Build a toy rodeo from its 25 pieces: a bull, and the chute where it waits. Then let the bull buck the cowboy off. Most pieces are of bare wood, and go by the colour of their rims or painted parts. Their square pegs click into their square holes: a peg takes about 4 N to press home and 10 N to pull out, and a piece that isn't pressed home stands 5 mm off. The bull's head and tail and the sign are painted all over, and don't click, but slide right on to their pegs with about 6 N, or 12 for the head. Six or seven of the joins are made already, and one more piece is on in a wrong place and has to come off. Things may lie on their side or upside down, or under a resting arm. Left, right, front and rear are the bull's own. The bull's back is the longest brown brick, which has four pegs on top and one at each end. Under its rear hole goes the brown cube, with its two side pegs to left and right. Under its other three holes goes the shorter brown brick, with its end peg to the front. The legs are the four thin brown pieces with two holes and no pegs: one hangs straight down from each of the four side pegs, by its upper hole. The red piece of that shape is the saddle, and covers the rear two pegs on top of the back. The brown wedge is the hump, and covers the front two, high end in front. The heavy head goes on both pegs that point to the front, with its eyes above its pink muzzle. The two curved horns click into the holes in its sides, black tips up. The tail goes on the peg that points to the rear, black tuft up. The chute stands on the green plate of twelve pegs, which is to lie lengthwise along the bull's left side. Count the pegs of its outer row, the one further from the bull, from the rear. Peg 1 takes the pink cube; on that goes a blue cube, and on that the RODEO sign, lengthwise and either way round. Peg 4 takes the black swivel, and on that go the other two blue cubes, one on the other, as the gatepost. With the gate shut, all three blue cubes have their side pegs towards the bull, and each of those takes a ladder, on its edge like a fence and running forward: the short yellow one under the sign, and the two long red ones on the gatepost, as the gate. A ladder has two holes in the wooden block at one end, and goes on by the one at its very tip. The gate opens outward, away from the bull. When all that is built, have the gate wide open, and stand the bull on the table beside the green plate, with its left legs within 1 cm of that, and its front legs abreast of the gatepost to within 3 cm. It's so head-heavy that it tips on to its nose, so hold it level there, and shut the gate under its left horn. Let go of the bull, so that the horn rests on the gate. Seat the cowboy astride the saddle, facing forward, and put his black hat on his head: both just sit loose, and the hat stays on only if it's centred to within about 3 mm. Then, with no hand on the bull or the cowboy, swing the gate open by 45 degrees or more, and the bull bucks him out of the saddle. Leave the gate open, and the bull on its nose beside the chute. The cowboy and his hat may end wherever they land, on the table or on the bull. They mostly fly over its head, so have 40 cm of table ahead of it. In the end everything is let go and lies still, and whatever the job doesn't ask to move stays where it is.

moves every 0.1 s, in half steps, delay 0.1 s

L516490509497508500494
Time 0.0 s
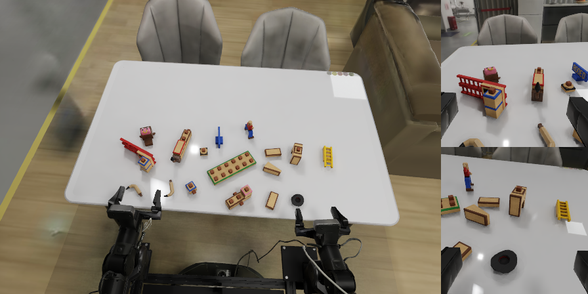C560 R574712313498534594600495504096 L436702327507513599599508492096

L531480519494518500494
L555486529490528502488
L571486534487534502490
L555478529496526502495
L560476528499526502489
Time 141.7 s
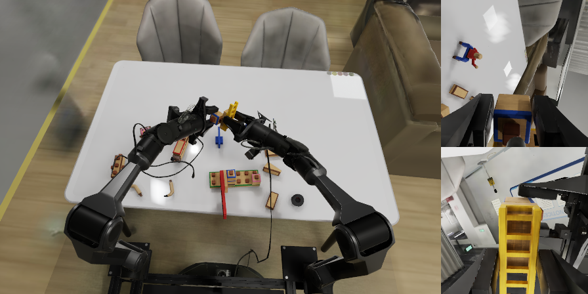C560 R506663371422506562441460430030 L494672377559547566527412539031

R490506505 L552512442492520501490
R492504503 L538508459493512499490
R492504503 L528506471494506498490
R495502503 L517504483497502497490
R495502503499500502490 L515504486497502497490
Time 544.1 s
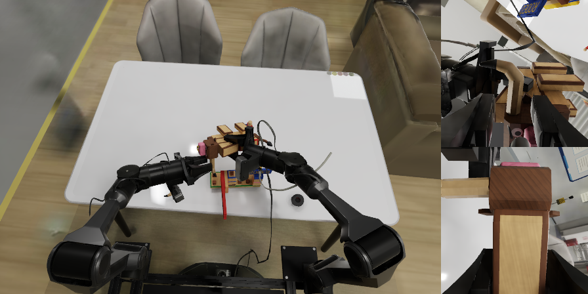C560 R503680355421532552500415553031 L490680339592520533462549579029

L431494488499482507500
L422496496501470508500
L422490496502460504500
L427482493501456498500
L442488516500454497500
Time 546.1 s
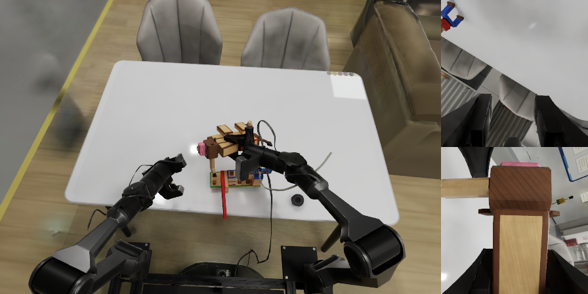C560 R503680355421532552500415553031 L461704354525557578412546495033

L476582458465490541500
L475572455466494542500
L473564455471498543500
L471552460475498542500
L472536471482502537500
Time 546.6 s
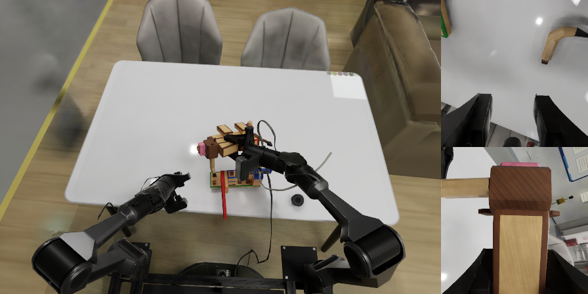C560 R503680355421532552500415553031 L458720343508579561406526478033

L471528478486504535500
L472520484488504532500
L472516487491506532500
L472514492495506530500
L474508499498506527500
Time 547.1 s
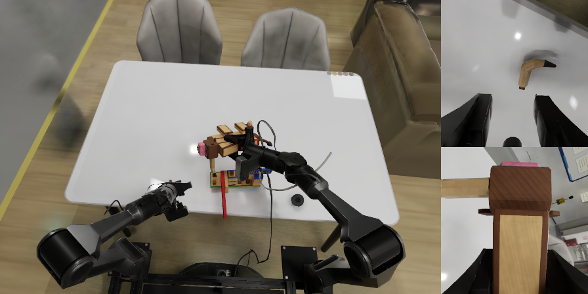C560 R503680355421532552500415553031 L457726336498587550404513474033

L474508506500506524500
L471510512502506523500
L471512515502506523500
L470514516502506523500
L473512516503508521500
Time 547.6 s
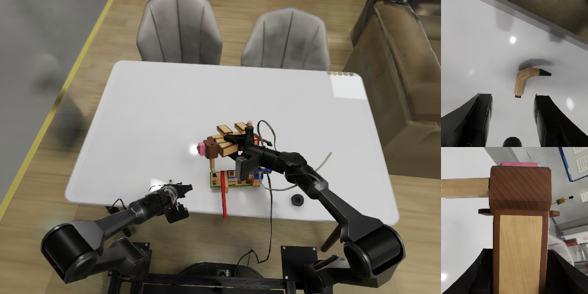C560 R503680355421532552500415553031 L457728335496588547404510473033

L474506515506508521500
L474502512506508521500
L472500511506508521500
L472500511503508521500
L472500511503510521500
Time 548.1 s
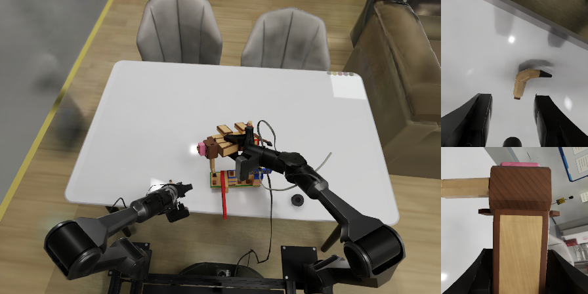C560 R503680355421532552500415553031 L456729336495588547404510472033

L477500509504508520500
L482498508504508517500
L486498507504504511500
L492498503502504504500
L496498502
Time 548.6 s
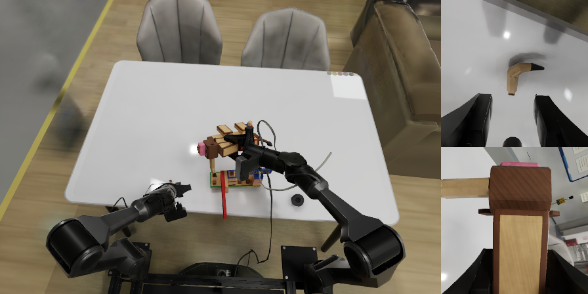C560 R503680355421532552500415553031 L454730337490587549403503476033

hold
hold
hold
hold
hold
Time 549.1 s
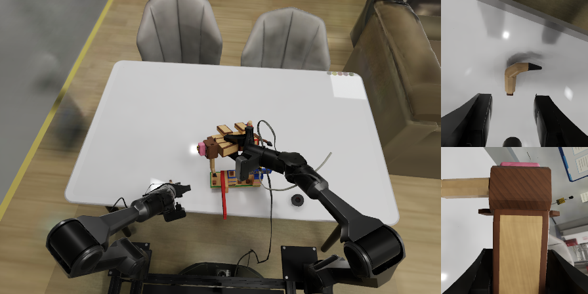C560 R503680355421532552500415553031 L453730337490587549403502477033

hold
hold
hold
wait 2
L498516511499500502500
L497528521499502502500
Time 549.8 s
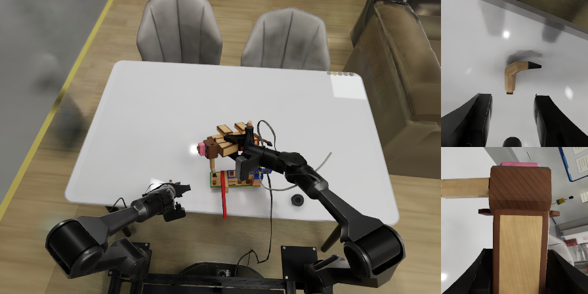C560 R503679355421532552500415553031 L453730338490587549403502477033

L499528520
L498528517
L497528516
L494528513
L495520509
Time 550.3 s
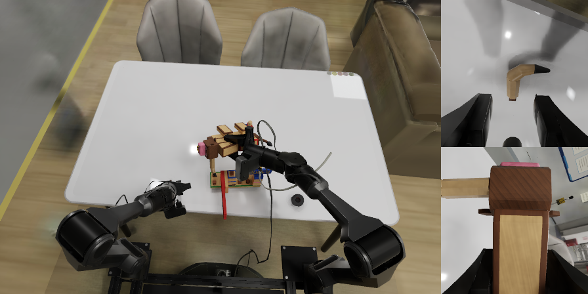C560 R503679355421532552500415553031 L453735342491587549402503478033

L496518507
L496518507
L496520507
L496520507
L495518506
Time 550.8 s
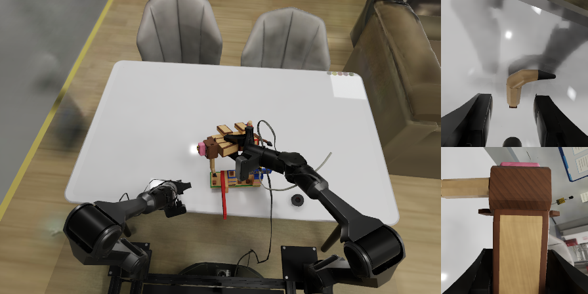C560 R503679355421532552500415553031 L453737343492587549402503479033

L495512503
L494508500
L494506500
L494504500
L496504499499500504466
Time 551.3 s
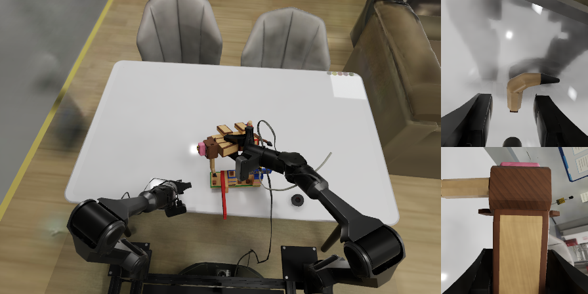C560 R503679355421532552500415553031 L453739344492587549402503479033

L496504499499500504466
L496504499499500504480
L494502500500498503488
L494502500499498502488
L496502499499498502488
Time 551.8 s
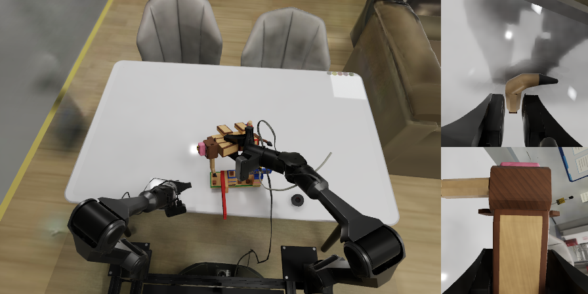C560 R503679355421532552500415553031 L453739344492587549402503479013

L496502499
hold
L496502499
hold
R526512507504500495490 L500482500
R553522512509502489490 L502462501
R576532513512504484490 L506448508504494495490
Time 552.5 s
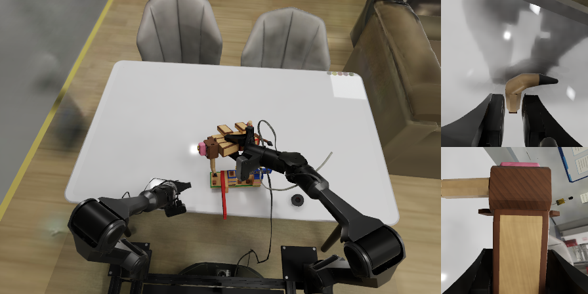C560 R505679355421532552500415552031 L452739343490587548402500479013

R587540512513506482490 L513434519508490488490
R579538507512504484490 L518436526510488485490
R578540501510504482490 L522436530511484481490
R579542497510502482490 L525434532514478478490
R578542496510502482490 L527432533512476476490
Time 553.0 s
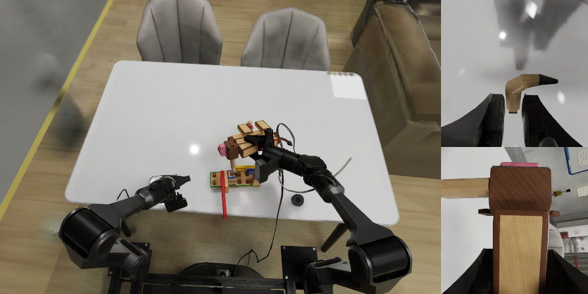C560 R523684357427535559493411544031 L453730346488587547405505468013

R579546491510502482490 L528432532514476475490
R578548486509502484490 L531430529513474472490
R575546483509502484490 L531432529513476472490
R547536485503500490490 L536424531513472466490
R520528489 L541416532514470462490
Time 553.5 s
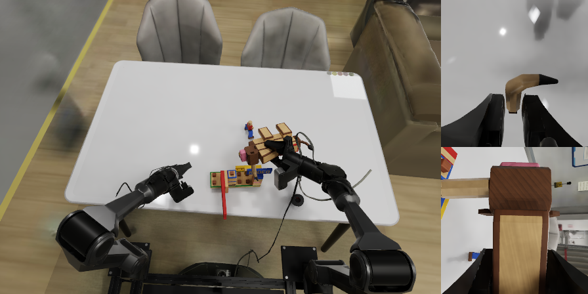C560 R539689356433537565484408536031 L456721350489588547414516451013

R502522491 L545406531514466456490
R498520493494496500490 L546402529514466454490
R500520494494498500490 L549400526512468452490
R501522496493498502490 L549398523512468452490
R500518497494498500490 L552394519510470451490
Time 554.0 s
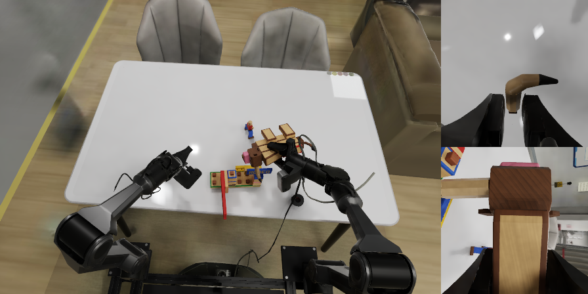C560 R539689355433537564483408536031 L462709352496589545432531433013

R498514499 L554392517512470449490
R500510500 L556392511509472447490
R500508500 L559392508507472446490
R500504500 L563394504506476444490
L565396501504478443490
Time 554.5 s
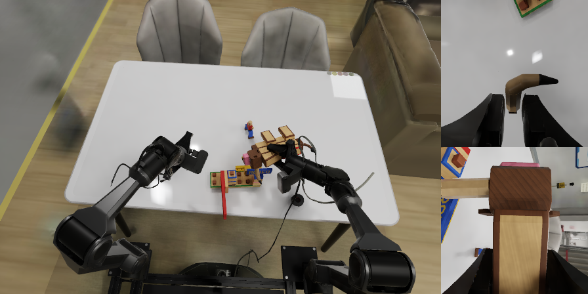C560 R539691354432538563483409537031 L471695353510590542458542420013

L568400498501480443490
L571402495499480443490
L575406493494482442490
L577412493493484441490
L580420493489486443490
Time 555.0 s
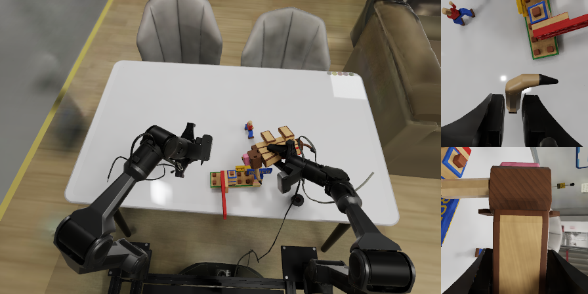C560 R539691354432538563483409538031 L483682349532588534483541410013

L582424494489488443490
L583426495486488443490
L583428495483488443490
L582434497480486443490
L581438498479486445490
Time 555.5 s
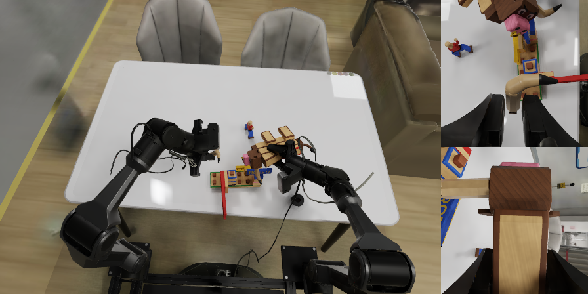C560 R539692354432538563483409538031 L495678346550583523497528404013

L580444503478486446490
L579444507476484445490
L575444511476482445490
L572444517476480445490
L570442520475478447490
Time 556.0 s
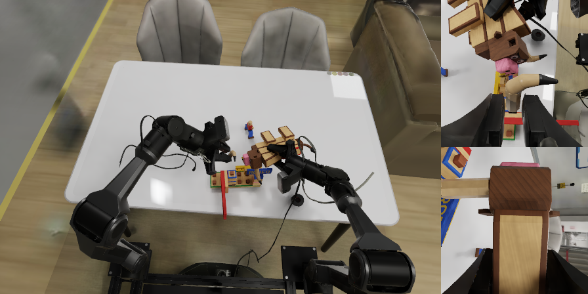C560 R539692354432538563483409538031 L507678344567574508508503400013

L565442522472476447490
L561442524471474448490
L559442527471474448490
L541442522483478459490
L536442523483478462490
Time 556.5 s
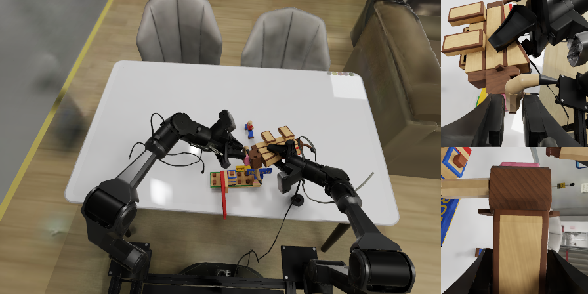C560 R539692354432538563483409538031 L518678347581558500517476404013

L533442520483478462490
L533442520483478462490
L525446517489480467490
L519450511495484472490
R494500498 L519454506500486476490
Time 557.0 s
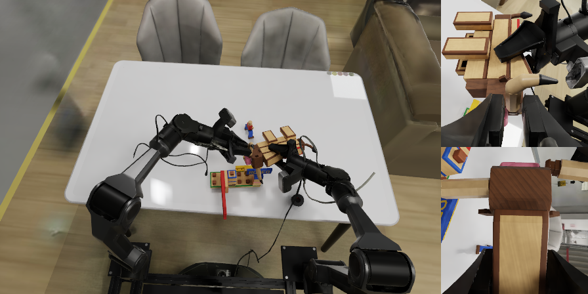C560 R541692355434539564483409538031 L521679350586551500521464409013

R493498496 L519458503501488477490
R491496495 L518460500503490479490
R491494495 L518456497503490481490
R488492495 L517452499503492481490
R488490495502496504490 L517450499503492481490
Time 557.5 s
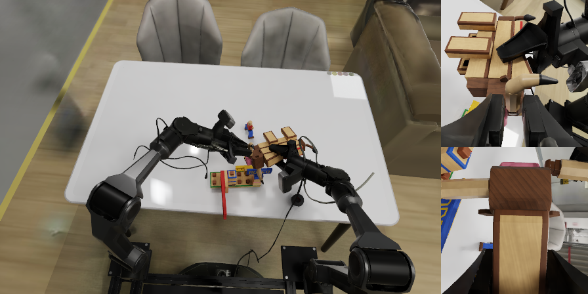C560 R541693355435540564482410539031 L521681350587549501523462410013

R490490497 L517448499504492483490
R490490497 L517450499504492483490
R490490497 L517448499503492481490
R491492495 L515452497503494484490
R491494495 L517458496502496486490
R490496494 L517460496502496486490
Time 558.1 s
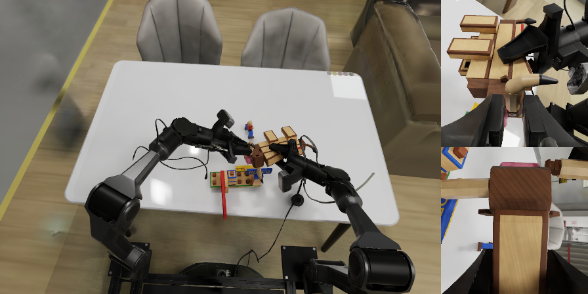C560 R541693356435539565484409539031 L521680351588548503524462411013

R490496494 L515460495502496486490
R490496494 L515460495502496486490
R491496492 L515462495500498487490
R491498492 L515462495500498487490
R491498492 L515462495500498487490
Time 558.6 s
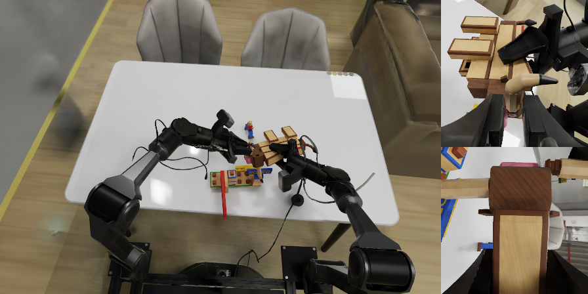C560 R541692356435539565485409539031 L521680351588547504524462411013

R491496492 L516462493500498487490
R491498492 L515464495500498487490
R491498492 L515464495502498489490
R491498492501494498490 L514466493502500489490
R491500492501494498490 L514466493501500490490
R489500491501494498490 L514466493501500490490
R489500491501494498490 L515466492499500489490
R489500491501494498490 L515466492501500490490
R489500491501494498490 L514466493501500490490
R489500491501494498490 L514466493499500489490
R491500492501494498490 L514466493501500490490
R489500491501494498490 L514466493501500490490
R489500491501494498490 L515466492501500490490
R491500492501494498490 L504474501500500494490
R489500491501494498490 L498480509500500500490
R489500491501494498490 L497480510
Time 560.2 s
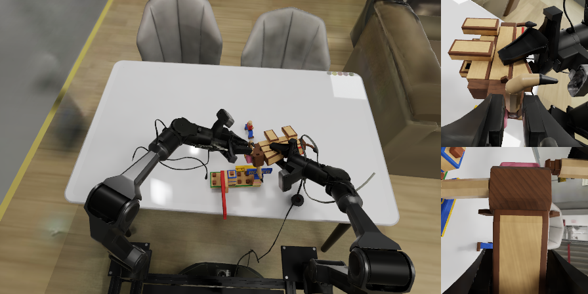C560 R541692356435539565486409539031 L521679351588547505525463411013

R491502492501494498490 L506480511500498494490
R494502492503494497490 L515478510499498492490
R495502493503496497490 L521478513499498489490
R495502493503494497490 L524476512499498486490
R492502493503494497490 L528474511499500486490
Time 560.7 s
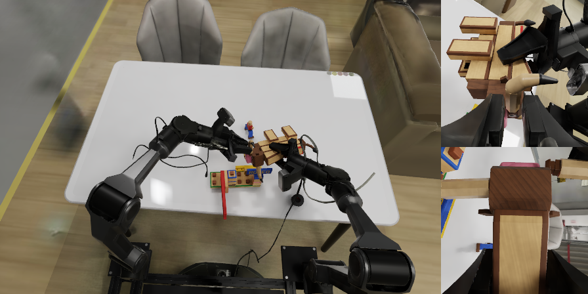C560 R541692356435538565486409539031 L521679351588547503523462410013

R489502491501494498490 L532472509499500486490
R486502488501492498490 L530470508499500486490
R482500487501490498490 L527470505499498486490
R480500486501488498490 L524468502499498486490
R479500485500488500490 L521468500500498487490
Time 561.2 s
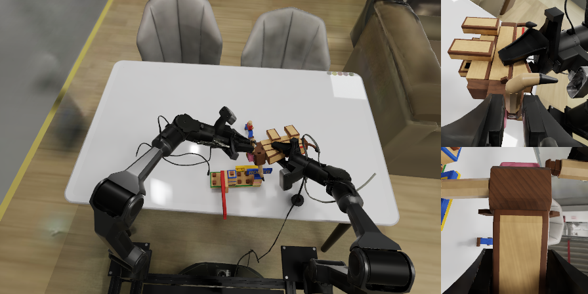C560 R543692357437539567486409539031 L523679353589546502522460411013

R479500485500488500490 L521468500500498487490
R479500485501488498490 L521468500500498487490
R479500485501488498490 L521470500502498489490
R479500485501488498490 L521470500502498489490
R479500485501488498490 L521470500500498487490
R479500485501488498490 L521470500500498487490
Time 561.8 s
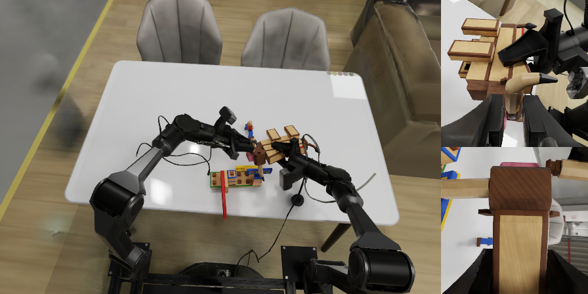C560 R543692357437539567486409540031 L523679353589545502522461411013

R479500485501488498490 L520470499499498489490
R479500485501488498490 L520472499499498489490
R479500485501488498490 L520472499499498489490
R479500485501488498490 L520472499499498489490
R479500485501488498490 L520472499499498489490
R479500485501488498490 L520472499499498489490
R479500485501488498490 L520472499499498489490
R479500485501488498490 L520472499499498489490
R479500485501488498490 L520472499499498489490
R479500485501488498490 L520472499499498489490
R479500485501488498490 L520472499499500489490
R479500485501488498490 L516468503499498492490
R479500485501488498490 L510464506499498492490
R479500485501488498490 L518462507499498486490
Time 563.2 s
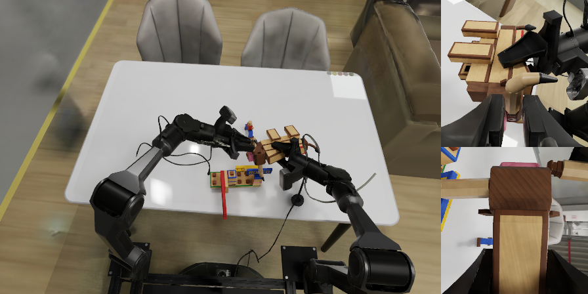C560 R540691355433538564486409539031 L525678353590544502522461411013

R498504496501496496490 L516466506500500484490
R518508510501506493490 L518468507502500483490
R515508507502504494490 L520466507501500480490
R509508505 L522462505501500480490
R506506502 L523460501503500479490
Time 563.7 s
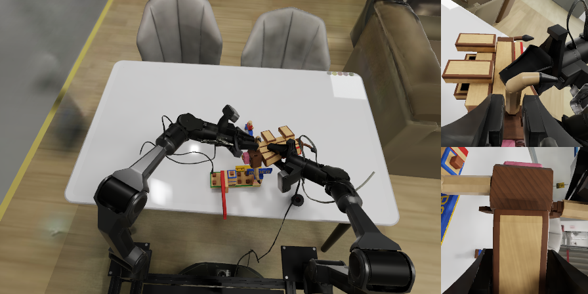C560 R540691355432538563485409538031 L527678354592540501520459411013

R500506500 L520458499503500481490
R497504497 L515458495503500484490
R494504495 L512458495502500486490
R492504493 L511458494500500487490
R491504492 L511458494500500487490
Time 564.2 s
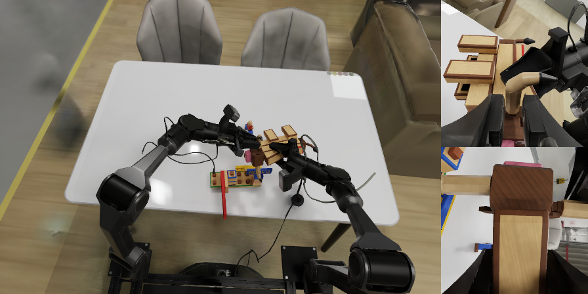C560 R541691356434538565485409538031 L528678355593537502519458411013

R491504492 L511458494502500489490
R491504492 L509460492502500489490
R491506492 L509462492502500489490
R491506492 L509462492502500489490
R491506492 L509462492502500489490
R491506492 L509462492503500490490
